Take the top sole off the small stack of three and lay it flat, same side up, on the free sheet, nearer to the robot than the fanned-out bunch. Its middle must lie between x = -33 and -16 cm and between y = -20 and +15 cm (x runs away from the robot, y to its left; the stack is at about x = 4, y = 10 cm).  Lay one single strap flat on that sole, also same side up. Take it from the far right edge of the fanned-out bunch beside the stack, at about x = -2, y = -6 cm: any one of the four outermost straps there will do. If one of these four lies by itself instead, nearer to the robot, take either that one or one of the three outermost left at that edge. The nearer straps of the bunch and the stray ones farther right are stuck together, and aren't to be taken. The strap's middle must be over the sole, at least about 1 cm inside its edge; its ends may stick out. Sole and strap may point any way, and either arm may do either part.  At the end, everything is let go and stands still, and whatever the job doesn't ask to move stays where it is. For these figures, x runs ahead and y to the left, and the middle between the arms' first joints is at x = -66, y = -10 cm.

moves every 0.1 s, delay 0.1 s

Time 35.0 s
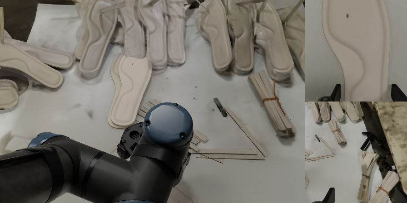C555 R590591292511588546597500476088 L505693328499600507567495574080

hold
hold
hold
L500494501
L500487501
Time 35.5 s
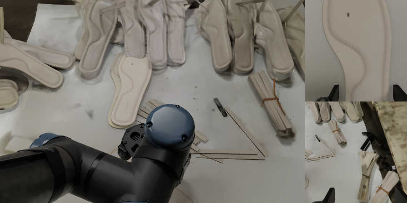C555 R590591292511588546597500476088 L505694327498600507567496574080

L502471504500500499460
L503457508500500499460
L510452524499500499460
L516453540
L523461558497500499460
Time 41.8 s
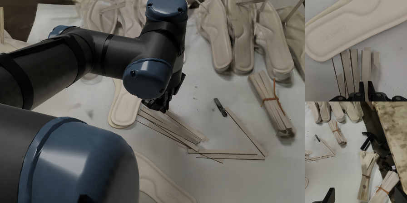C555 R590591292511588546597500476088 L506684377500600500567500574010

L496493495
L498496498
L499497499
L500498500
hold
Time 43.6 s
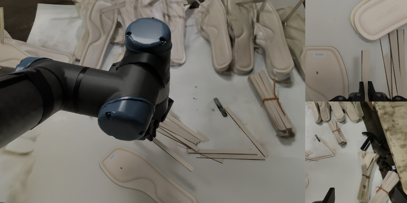C555 R590591292511588546597500476088 L498681354500600500567500574010

L485498451
L488499464
L493499477
L495500486
L498500493
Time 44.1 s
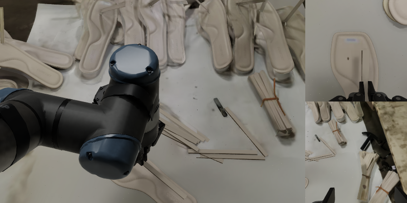C555 R590591292511588546597500476088 L493680339500600500567500574010

L499500496
L499501498
hold
hold
hold
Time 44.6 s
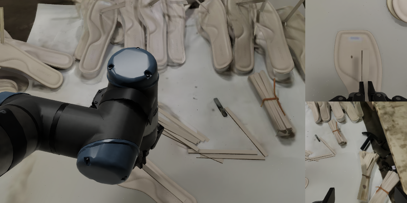C555 R590591292511588546597500476088 L493680338500600500567500574010

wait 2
L499505502
L497510504
L495518507500501500491
L492526508
L493526508
L494525506
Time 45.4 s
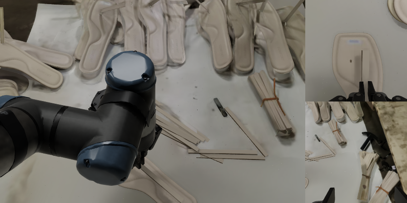C555 R590591292511588546597500476088 L491684340500600500567500574010

L496521504
L497518502
L498513501
L499509501
L500505500
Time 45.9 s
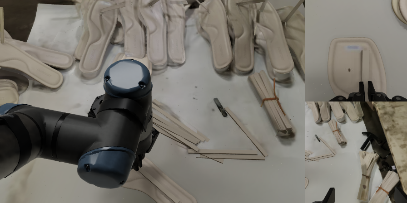C555 R590591292511588546597500476088 L490689341500600500568500574010

L500503500
L500502500
hold
L500501500500500500540
L500501500500500500540
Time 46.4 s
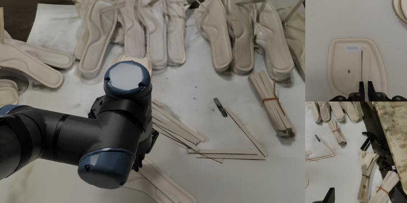C555 R590591292511588546597500476088 L490690341500600500568500574010

L500500500500500500540
L500500500500500500540
L500493500500500500540
L500486500500500500540
L502467498500500500540
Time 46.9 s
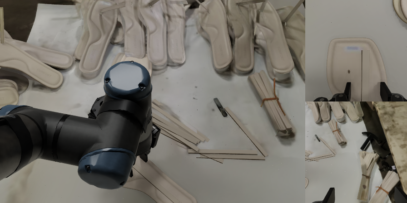C555 R590591292511588546597500476088 L490690341500600500568500574050

L504450497500500500539
L512435490500500500536
L519425483500500500526
L522427480500500500510
L524431478
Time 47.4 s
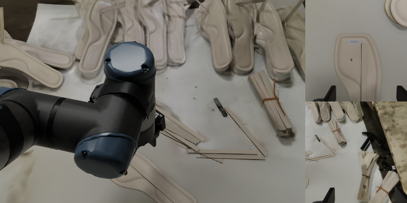C555 R590591292511588546597500476088 L493674338500600499568500574088

L520445482
L516458485
L511472490
L506483494
L504490497
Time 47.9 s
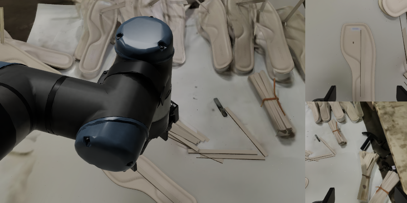C555 R590591292511588546597500476088 L498661334500600499568501574088

L502494499
L501496500
L501497500
L501497500
hold
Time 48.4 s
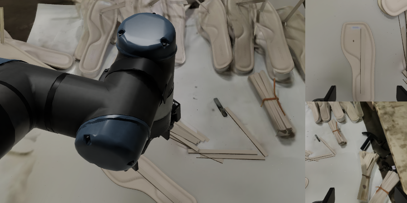C555 R590591292511588546597500476088 L498659333500600499568500574088

hold
hold
hold
hold
hold
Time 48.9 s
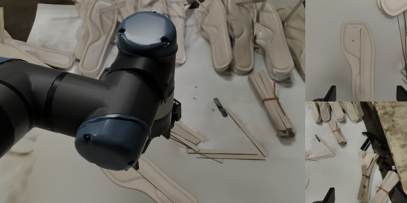C555 R590591292511588546597500476088 L499659333500600500568500574088

hold
hold
hold
hold
hold
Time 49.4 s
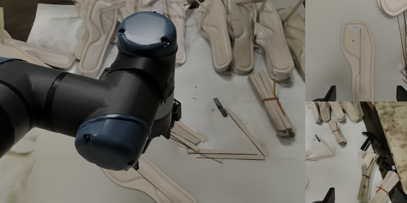C555 R590591292511588546597500476088 L499659333500600500568500574088

hold
hold
hold
hold
hold
